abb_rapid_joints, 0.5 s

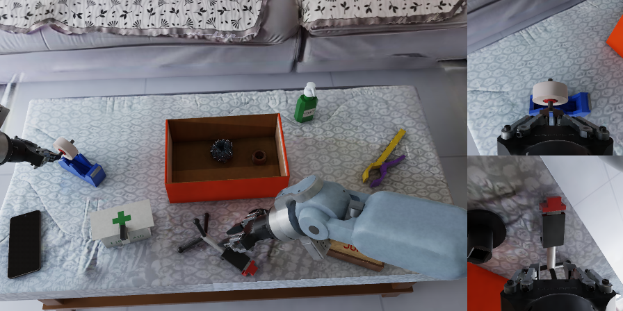R joints 16 45 -73 100 -94 33 4, 453 -1 67, 15 59 -79, -80 55 26, 37. L joints -18 -36 59 -58 -57 37 36, 665 395 103, 42 -27 -87, -55 -84 0, 8. Camera 116 -3 967, 52 -2 -85, -5 -100 0
T_ROB_R: MoveAbsJ [16.4,44.7,-72.9,99.9,-93.6,32.8,4.2], vmax, fine, tool0;
T_ROB_R: g_MoveTo 37.1;
T_ROB_L: MoveAbsJ [-18.0,-35.5,58.8,-57.9,-56.7,37.3,36.1], vmax, fine, tool0;
T_ROB_L: g_MoveTo 7.6;

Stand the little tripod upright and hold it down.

T_ROB_R: MoveAbsJ [13.9,49.3,-74.0,95.4,-95.2,30.4,4.7], vmax, fine, tool0;
T_ROB_R: g_MoveTo 37.3;
T_ROB_L: MoveAbsJ [-17.5,-35.8,58.8,-58.0,-56.9,37.1,35.5], vmax, fine, tool0;
T_ROB_L: g_MoveTo 0.0;
